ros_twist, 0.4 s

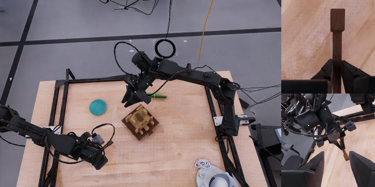R 82 50 282, -60 71 -37, 75 35 -55, 30. L -72 196 69, 12 -34 -93, -80 -59 11, 11. Camera -231 -5 996, 44 -1 -90, -6 -100 -1

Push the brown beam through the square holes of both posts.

right_twist: {linear: {x: 0.000, y: 0.000, z: 0.000}, angular: {x: 0.00, y: 0.00, z: 0.00}}
right_gripper: {position: 0.030}
left_twist: {linear: {x: 0.087, y: -0.143, z: 0.174}, angular: {x: -0.98, y: 0.19, z: 0.08}}
left_gripper: {position: 0.000}
